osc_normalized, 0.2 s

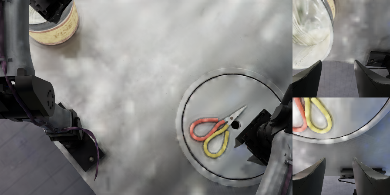R 319 -118 136, -2 -1 -100, 3 -100 1, 43. L 173 456 242, 23 8 -97, 7 -99 -7, 51. Camera 94 10 949, 15 17 -97, 75 -67 0

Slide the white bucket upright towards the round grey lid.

[0.000, 0.000, 0.000, 0.000, 0.000, 0.000, 0.00, -0.022, 0.037, -0.071, 0.009, 0.020, 0.004, -0.17]
